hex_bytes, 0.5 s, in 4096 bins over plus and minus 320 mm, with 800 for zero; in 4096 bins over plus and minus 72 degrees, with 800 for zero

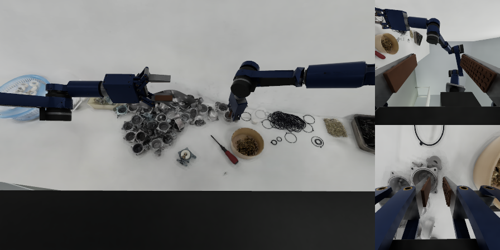R 222 732 493, 5 99 9, 21 8 -97, 22. L -45 390 360, 100 0 0, 0 -100 0, 74. Base. Head 0 58. Camera 778, 0 85 52, 100 0 0

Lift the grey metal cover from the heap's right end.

7FD804850800800800FFF800800800800800800000800800800800800
